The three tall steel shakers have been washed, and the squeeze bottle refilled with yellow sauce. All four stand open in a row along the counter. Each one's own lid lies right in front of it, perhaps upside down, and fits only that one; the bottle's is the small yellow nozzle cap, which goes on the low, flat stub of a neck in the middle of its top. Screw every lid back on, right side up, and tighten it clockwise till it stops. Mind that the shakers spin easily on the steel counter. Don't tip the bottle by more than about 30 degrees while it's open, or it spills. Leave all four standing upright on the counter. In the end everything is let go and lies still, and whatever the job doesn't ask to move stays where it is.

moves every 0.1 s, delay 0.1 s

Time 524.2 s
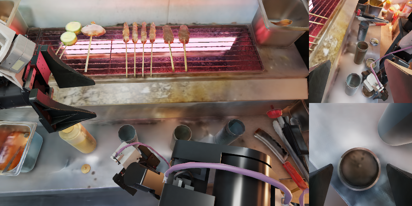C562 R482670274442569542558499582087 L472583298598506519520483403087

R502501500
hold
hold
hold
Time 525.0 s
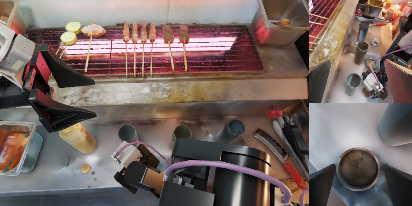C562 R482670274442570542558499582070 L472583298598506519520482404087

R501501499500500500480 L499512493495498501500
R498494500501500502488 L499513493495498501500
R495487501501500503489 L498518491493498500500
R495480500501501503489 L498521489492498500500
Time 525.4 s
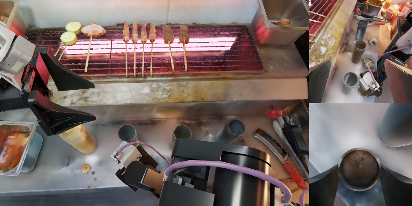C562 R481669275441569542558500582062 L472584296598507519521478405087

R495473499501501504490 L498521489492498500500
R494457497499502507490 L498520490492497501500
R494448495496504509490 L497520490493497501500
R494438493485512518490 L497519490494497501500
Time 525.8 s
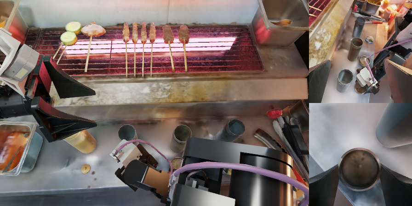C562 R481659274440568542560503580062 L471587293598509520522474406087

R493433491475519526490 L497518491496498500500
R497431493467524532490 L498517491498498500500
R498430496463527536490 L498517491500499501500
R501434501463528537490 L498515490501500500500
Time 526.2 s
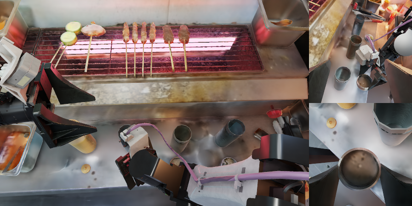C562 R481640274431561540569537562062 L471589291597509521523474406087

R503438505463528538490 L498515491503500500500
R506444512465528539490 L499514490504501500500
R507446518466527541490 L500512490504502499500
R507442521467524544490 L502511490502502498500
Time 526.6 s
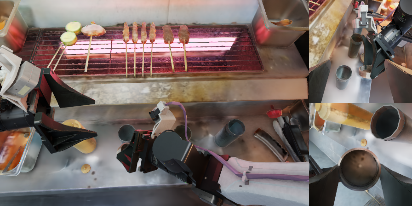C562 R482621280423544545558578523062 L471591290597509521523480405087

R508439522468520546490 L503512489500502498500
R510438519471514546490 L506513489494502498500
R511440517474510545490 L510515490490501498500
R510453511484505534490 L513511493494501498500
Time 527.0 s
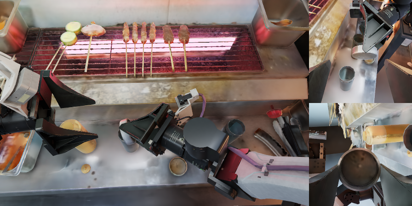C562 R485600291417515554514599494062 L472591290598507521521487403087

R508464507492502523490 L514509495497501499500
R505482502496500511490 L509509495494500499500
R504494499497499505490 L505512495491499500500
R502498497498499502490 L502514495491499500500
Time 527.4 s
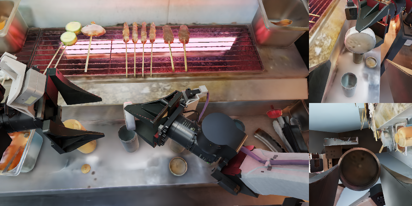C562 R487592293417503556495599489062 L475590291598505519519489402087

R502499497 L502513495493499500500
R502500498 L501513495494499500500
R502500498 L501513495494499500500
R502499498 L501510497496500500500
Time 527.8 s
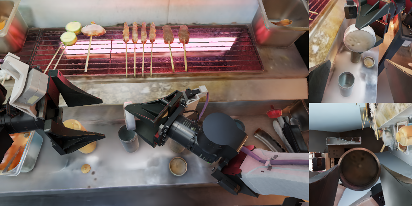C562 R487592293417503555495599487062 L475592290598506519520485403087

R502498499 L501506498
R501497499 L500504499
R501497500 L500502499
R500498500
